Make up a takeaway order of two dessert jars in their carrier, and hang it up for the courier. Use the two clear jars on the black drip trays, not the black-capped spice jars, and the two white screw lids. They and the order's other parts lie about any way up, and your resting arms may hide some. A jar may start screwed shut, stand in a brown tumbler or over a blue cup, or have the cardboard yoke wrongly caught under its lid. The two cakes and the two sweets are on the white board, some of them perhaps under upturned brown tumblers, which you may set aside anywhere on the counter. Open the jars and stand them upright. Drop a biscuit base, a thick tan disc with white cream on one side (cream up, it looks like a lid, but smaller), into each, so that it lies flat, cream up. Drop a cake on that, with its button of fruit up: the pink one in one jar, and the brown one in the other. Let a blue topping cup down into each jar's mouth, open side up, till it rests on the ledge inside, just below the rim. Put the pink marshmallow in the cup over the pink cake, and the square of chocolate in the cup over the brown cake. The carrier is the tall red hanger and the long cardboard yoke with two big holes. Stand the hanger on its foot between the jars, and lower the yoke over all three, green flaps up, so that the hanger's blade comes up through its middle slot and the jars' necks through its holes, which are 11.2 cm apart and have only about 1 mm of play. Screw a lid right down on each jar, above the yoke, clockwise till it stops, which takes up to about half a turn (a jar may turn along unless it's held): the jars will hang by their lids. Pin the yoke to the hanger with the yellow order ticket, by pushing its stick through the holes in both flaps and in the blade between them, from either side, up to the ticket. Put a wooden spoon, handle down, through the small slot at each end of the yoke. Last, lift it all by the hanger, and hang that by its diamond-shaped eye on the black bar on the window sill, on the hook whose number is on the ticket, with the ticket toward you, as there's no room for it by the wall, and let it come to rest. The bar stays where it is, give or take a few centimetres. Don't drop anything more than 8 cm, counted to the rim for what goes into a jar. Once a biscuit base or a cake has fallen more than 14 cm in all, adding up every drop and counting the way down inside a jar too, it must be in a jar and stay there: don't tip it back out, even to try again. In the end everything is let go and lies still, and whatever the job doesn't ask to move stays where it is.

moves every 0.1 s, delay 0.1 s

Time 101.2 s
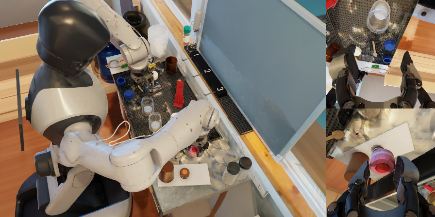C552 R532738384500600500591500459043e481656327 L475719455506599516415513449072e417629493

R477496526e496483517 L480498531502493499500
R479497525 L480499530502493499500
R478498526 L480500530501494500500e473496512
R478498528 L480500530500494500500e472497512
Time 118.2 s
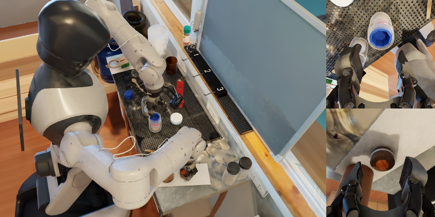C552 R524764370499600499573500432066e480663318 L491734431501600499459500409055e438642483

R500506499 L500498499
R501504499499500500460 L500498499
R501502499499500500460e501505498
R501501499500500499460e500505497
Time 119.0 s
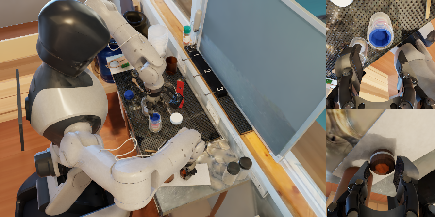C552 R524766370500600499573499432042e480664317 L491734431501600499459499409055e438641484

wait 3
R500485499 L499498512499500498500
R500470499 L499496525498500497500
R501475501 L499497522
R497478510 L499498521500500497500
R491475517 L499497526499500496500
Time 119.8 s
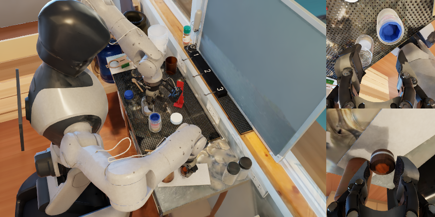C552 R524757371500600499573499432042e477662316 L490732438504600497459499409055e434640490

R494479515 L499497523
R492486518 L499497524499500498500
R486488524 L498497530499501497500
R484487530 L499496536499499496500
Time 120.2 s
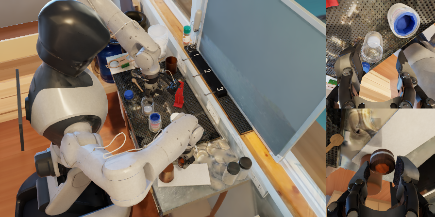C552 R521750378500600500573500431042e477659319 L490731448508600495459499409055e429639498

R484488530499498501490 L498496535499499496500e480504531
R484488529 L498495535499500496500e479506531
R484488529 L497496534498500496500
R483488529 L497496534498500496500
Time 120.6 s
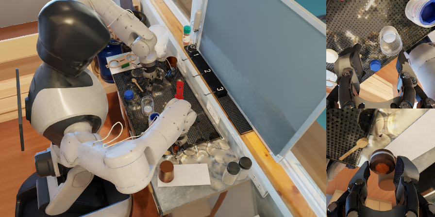C552 R515745390500600500573500432042e479654325 L489728462514599493459500409055e420640510

R483488530499498500490 L497496534498500496500
R483489530 L498496535498499496500
R484490530e507496520 L498495535499499496500
R485491531e508497521 L498495535499499496500
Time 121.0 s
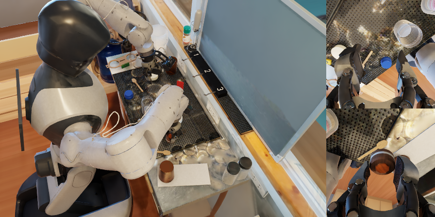C552 R508740402500600499574499433042e480650333 L488726476520597490459500409055e410642519

R483492532500498501490 L498496534498500496500e477515522
R483493532 L498496535498500497500e478517522
R483495532 L497496534498499497500
R483497533 L498496535498499496500
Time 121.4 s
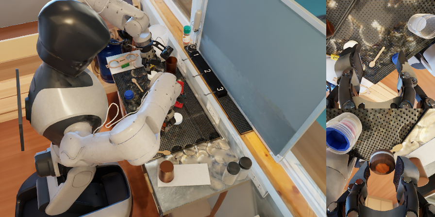C552 R502736414499600499575500434042e482648342 L488724490525596488459500409055e401647527

R484498533 L499495535498499496500
R484499533500498500490 L499495535498499496500
R483501534 L499495535499499496500
R483502534e508506530 L499495536499499496500
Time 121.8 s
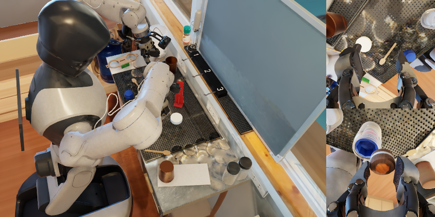C552 R495735427500600499575500434042e483647353 L487722503531594486459500409055e392653533

R483502533e507507530 L499494535498499496500
R481503533500498501490 L499497522499499497500e490514508
R481503533 L500500508e497508504
R484502531
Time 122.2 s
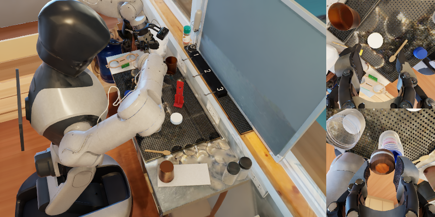C552 R489736440500600499576500435042e485649365 L486720514536592485459500409055e387658536

R486502526 L499502499
R488502522
R493502513
R494501511
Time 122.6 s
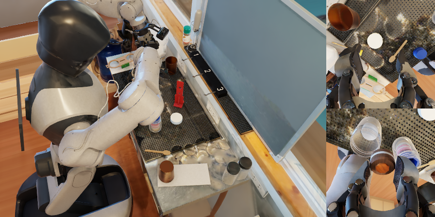C552 R484736449500600499577500436042e484650374 L486720514536592484459500409055e387659536

R494501511500499500490
R493501511e493497513
R494501509e492496511
R498500508
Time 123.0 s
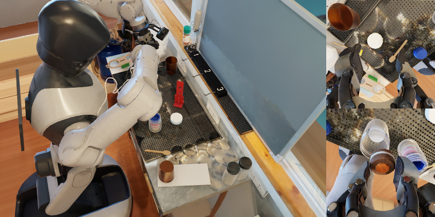C552 R482737453499600499577500436042e483650378 L486720514536592485459500409055e387659536

R498500507
R497500506
R496500505
R496501506
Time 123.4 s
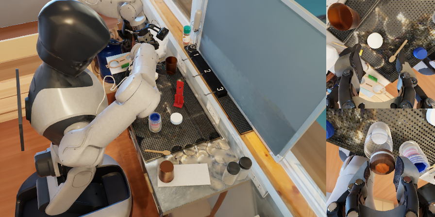C552 R481736455500600499577499436042e481649380 L486720514535592485459500409055e387659536

R497501505e493496507
R497501503e494496505
hold
hold
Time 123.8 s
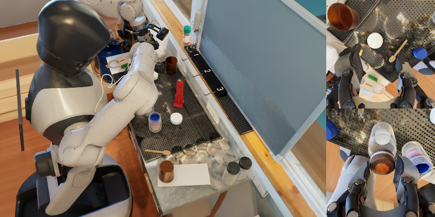C552 R480737456499600499577500437042e480648382 L486720514535592485459500409055e387659536

hold
R501505502
R501509502
R500511501
R500509500
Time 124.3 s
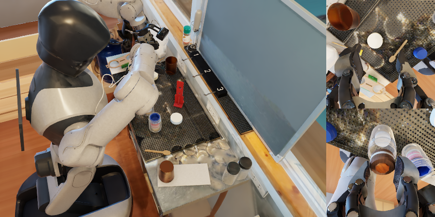C552 R481738457500600499577500436042e480649382 L486720514535592485459500409055e387659536

R499508499
R499507499
R499507499
R499508500e497499504
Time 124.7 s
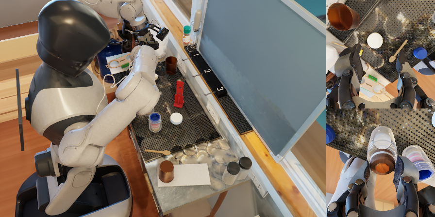C552 R481741457500600499577500436042e481650383 L486720514535592485459500409055e387659536

R499507500e496498504
R500503499500500500514
R500501499500500500508
R499500499500500500506
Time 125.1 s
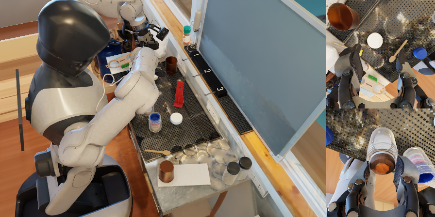C552 R481743457500600499577500436047e480650384 L486720514535592485459500409055e387659536

hold
hold
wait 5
R500485500 L493507493501501503500
R500470500 L485515486502501505500
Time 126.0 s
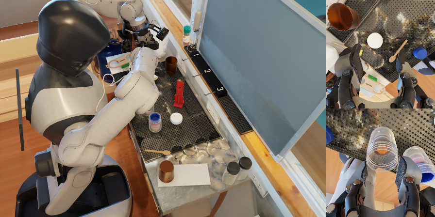C552 R480742457500600499577500436050e480649383 L486721513535593485459500409055e387659536

R501476501 L488512488502501504500
R509486490503497498500 L487511488502502503504
R514490478505495497500 L484515484503502504500
R520492472508495495500 L480519480503503506505
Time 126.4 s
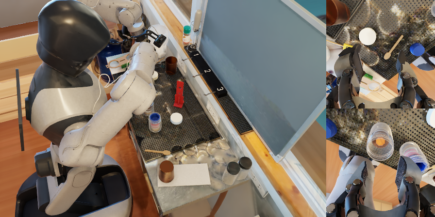C552 R482734454501600502579500439050e478645378 L480726508529595487458501409057e387658536

R520497471508494495500 L480519480503503506500
R519499469508494496500 L480519481503503506505
R519499470508495495500e509508449 L479520480503503506500
R512500481504498497500e508508468 L479520480503502506505
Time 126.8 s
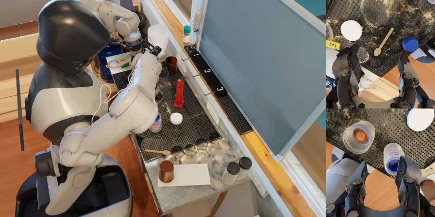C552 R490733443508599514584501447050e480644361 L472734500521597490455501411063e388657535

R502500494 L479521480503502507500
L480521480503503507500
L480520480503503506500
L487511487502502504500
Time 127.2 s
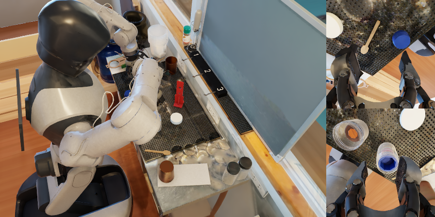C552 R492732440510598517585501447050e482645354 L464742492512599495452501412066e392655534

L489510488501502503500
L489511488501501503500e511500499
L486512487501502504500
L492507492501501503500
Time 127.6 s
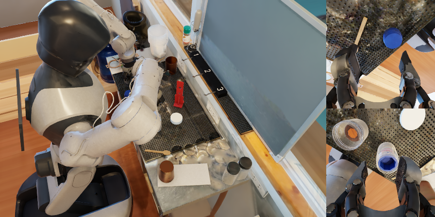C552 R492733440509598517585501447050e482646354 L459747488507600497451500413066e396654533

L494506493501501502500
L495506493
L494506493501501502500
L495505494
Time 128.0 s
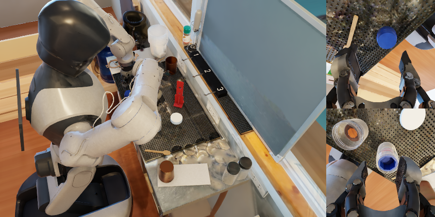C552 R492733440509598517585501447050e482646354 L456750485504600498450500414066e399653532

L496504495500501502500
L496503496
L497503496
L497503496501500501500
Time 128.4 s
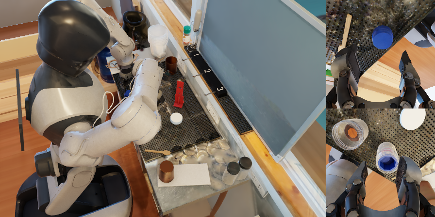C552 R492733440509598516585501447050e482646354 L455751483502600499449500414066e401653531

L497503496
L498502497
L499501498
hold
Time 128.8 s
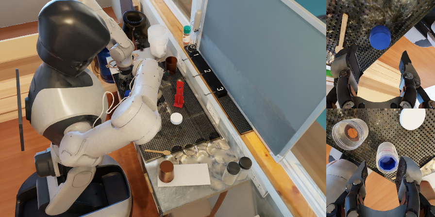C552 R492733440509598516585501447050e482646354 L454752483501600500449500414066e403652531

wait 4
L500509500500504500500
L500517501500507500500
L498518501500506501500
L498515501500503501500
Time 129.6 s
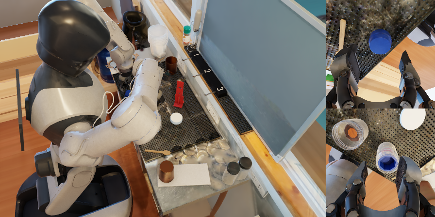C552 R492733440509598516585501447050e482646354 L454756482501600499444500417066e405653531

L499512501
L499510501500502500500
L500507502
L499506501
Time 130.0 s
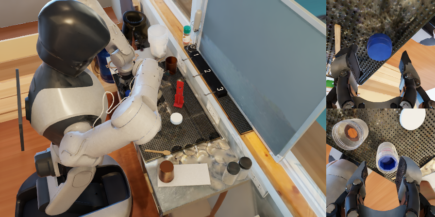C552 R492733440509598516585501447050e482646354 L454761482501600499441500419066e407654531

L500505501
L500505501
L500505501
L501506501
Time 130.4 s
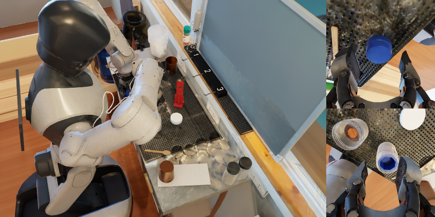C552 R492733440509598516585501447050e482646354 L453763482501600499441500419066e408655531

L501505502
L501503502501499500460
L501501502501499500460
L500500501500500500460
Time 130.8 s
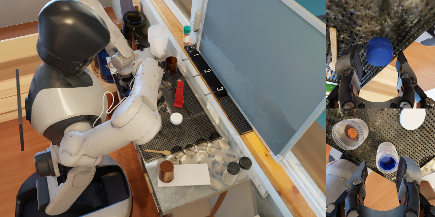C552 R492733440509598516585501447050e482646354 L453764482501600500441500419049e410655531

L501500501500500500460
L501500501500500500460
L501500501500500500460
hold
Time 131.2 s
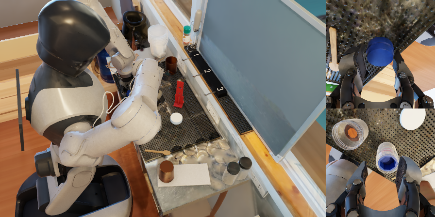C552 R492733440509598516585501447050e482646354 L454764482501600499441500419043e409655531

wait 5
R502497500506500505500 L500485500
R504494500511501509500 L500470500
R505495499509502507500 L503473499
R504495499509502508504 L509475495495501495490
R504493501512501510500 L513471490489502493490
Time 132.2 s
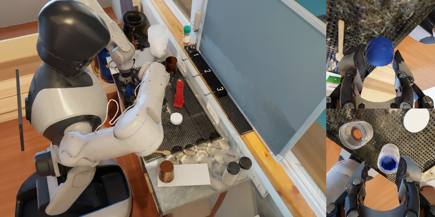C552 R493731440500596527584515448051e485650346 L454756482501600498441499419043e404653531

R505495500509502507500 L511478493492501494490
R506495500510502508500e507520478 L514484492491500493490
R505492501513502511500e508526474 L518484487486501491490
R508491500515503513506 L522481486483501489490e478524514
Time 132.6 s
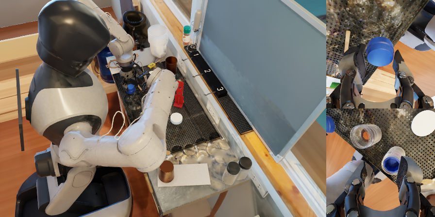C552 R494728440488590541581533451053e487657338 L459748478510598483439493421043e396657535

R507490500515502513506 L522480486483502488490e480524513
R508491500515503513506 L522481485483502489490
R508490500515503513500 L522482486483501489490
R508491500515503513505 L521482487483501489490
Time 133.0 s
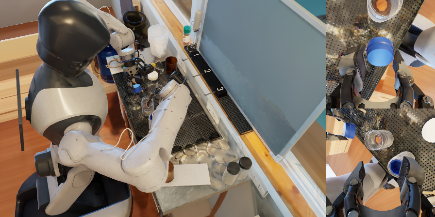C552 R496724439473576559572556459060e489667328 L468740472524588459434484426043e389665539

R509491500514503512500 L520482487483502490490
R509491500514503512505 L521482487483502490490
R508490500515503513500e501526488 L521483487484501490490
R509491500515503513500e501526489 L521483487484501490490
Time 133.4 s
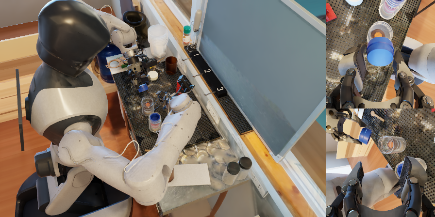C552 R499720439463557573559575471065e489675322 L476732466535570438429477433043e387670541

R508491499514502513500 L520483487483502489490
R507492499514502513500 L520484488483502490490
R507492499514502513500 L520484487484502491490
R508493499513502513500 L520484487484502490490
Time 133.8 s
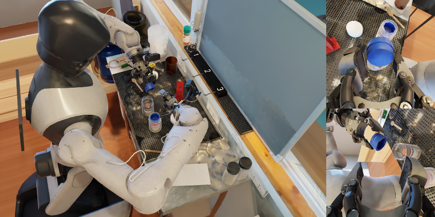C552 R502715439457532584544589488066e489684319 L485724460542547422423473442043e389673542

R508492499513502513500 L519484486484502490490e518511501
R505496499508501508500 L511492492491501495490
R504498499507501507500 L510493493492501495490
R504493500509501508500 L513488491489501493490
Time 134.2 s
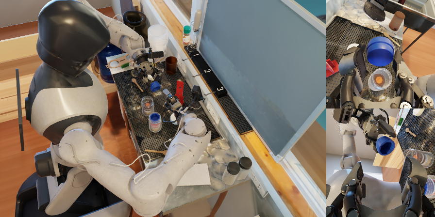C552 R504713439455512588530595502066e490689319 L491718456545526415419473449043e395676542

R504496499508501508500 L512490491490501494490
R502498500504501504500e500511500 L506495495495501497490
Re500507499 L505496496496501498490
L507494495494501496490
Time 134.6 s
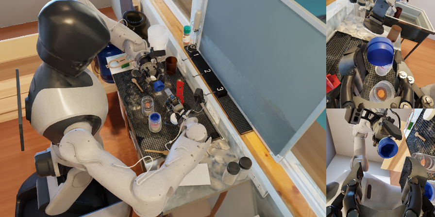C552 R506711438455501589523597510066e490692319 L495715454545513412416473453043e400678542

L506494495495501496490
L505496496496501498490
L504495496496501498490
L504496497497500498490
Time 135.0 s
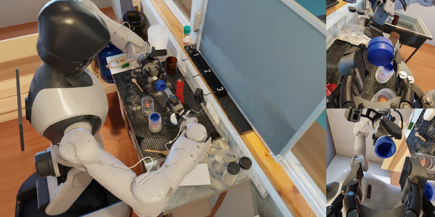C552 R505711438455501589523597510066e490693319 L497713452545505411414473456043e404679541

L504496497497500498490
L504496497497500498490
L503497497498501498490
L502498498
